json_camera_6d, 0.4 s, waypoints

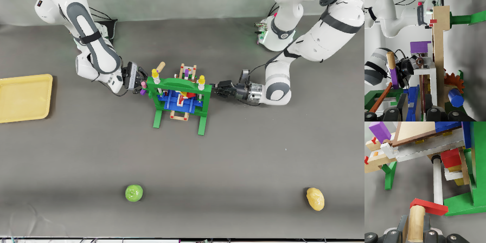R -159 -189 1102, 76 11 64, -16 99 2, 19. L 140 -161 1042, -98 -15 9, 4 33 94, 22. Camera 1061, -4 -32 -95
{"right": {"position": [-0.159, -0.189, 1.102], "rotation": [0.629, 0.117, -0.768, -0.157, 0.987, 0.022], "gripper": 0.019}, "left": {"position": [0.140, -0.161, 1.042], "rotation": [0.170, -0.932, 0.321, 0.035, 0.331, 0.943], "gripper": 0.022}}

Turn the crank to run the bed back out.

{"right": {"position": [-0.156, -0.185, 1.141], "rotation": [0.628, 0.120, -0.769, -0.151, 0.988, 0.031], "gripper": 0.000}, "left": {"position": [0.140, -0.160, 1.043], "rotation": [0.169, -0.932, 0.321, 0.036, 0.331, 0.943], "gripper": 0.022}}
